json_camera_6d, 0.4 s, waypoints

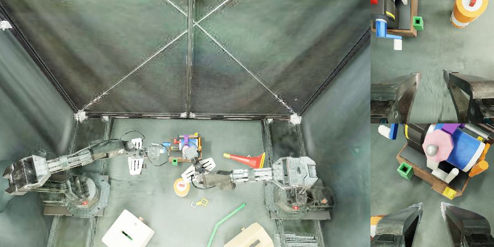R 37 197 1168, -22 -7 97, 87 -47 16, 26. L -174 173 1117, 32 40 86, 3 90 -44, 32. Camera 1245, 1 -45 -89
{"right": {"position": [0.037, 0.197, 1.168], "rotation": [-0.449, -0.879, -0.160, 0.867, -0.472, 0.160], "gripper": 0.026}, "left": {"position": [-0.174, 0.173, 1.117], "rotation": [0.947, -0.168, -0.274, 0.033, 0.900, -0.436], "gripper": 0.032}}

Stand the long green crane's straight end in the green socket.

{"right": {"position": [0.050, 0.223, 1.164], "rotation": [-0.682, -0.713, -0.159, 0.677, -0.699, 0.232], "gripper": 0.026}, "left": {"position": [-0.216, 0.221, 1.044], "rotation": [0.955, -0.129, -0.266, 0.002, 0.903, -0.430], "gripper": 0.032}}
